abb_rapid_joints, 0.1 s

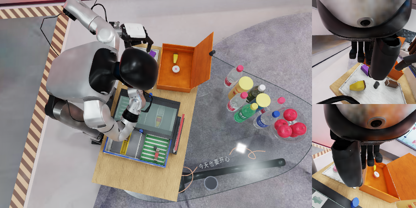R joints -67 -23 45 -29 -75 -42 49, 124 137 282, 25 2 -97, -26 96 -5, 72, tips 8 68 200, -10 196 196, -14 78 131, -32 79 122, -52 87 115. L joints 35 34 5 -20 23 -9 43, 76 271 261, 31 -55 -77, -93 -36 -12, 30, tips -57 -95 195, -71 -171 185, -50 -79 119, -66 -79 108, -83 -83 96. Camera 234 -315 1457, -4 27 -96, 99 16 0
T_ROB_R: MoveAbsJ [-67.2,-22.6,45.5,-28.8,-75.4,-41.6,49.4], vmax, fine, tool0;
T_ROB_R: g_MoveTo 71.6;
T_ROB_R: Set_thumb [8.3,68.5,199.8];
T_ROB_R: Set_index [-9.8,195.9,196.4];
T_ROB_R: Set_middle [-14.3,78.3,130.8];
T_ROB_R: Set_ring [-31.7,79.5,121.8];
T_ROB_R: Set_little [-51.5,87.2,115.4];
T_ROB_L: MoveAbsJ [34.6,33.9,5.4,-20.0,23.2,-8.8,43.1], vmax, fine, tool0;
T_ROB_L: g_MoveTo 29.8;
T_ROB_L: Set_thumb [-57.0,-94.8,194.9];
T_ROB_L: Set_index [-70.6,-171.0,185.5];
T_ROB_L: Set_middle [-49.6,-79.1,119.0];
T_ROB_L: Set_ring [-65.6,-78.5,108.1];
T_ROB_L: Set_little [-83.3,-83.5,95.8];

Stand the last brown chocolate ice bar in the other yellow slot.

T_ROB_R: MoveAbsJ [-67.7,-19.6,50.2,-21.7,-83.0,-43.9,42.4], vmax, fine, tool0;
T_ROB_R: g_MoveTo 79.1;
T_ROB_R: Set_thumb [8.2,68.6,199.9];
T_ROB_R: Set_index [-9.9,195.4,196.5];
T_ROB_R: Set_little [-51.5,87.2,115.2];
T_ROB_L: g_MoveTo 29.7;
T_ROB_L: Set_index [-70.5,-170.5,185.5];
T_ROB_L: Set_middle [-49.6,-79.1,118.9];
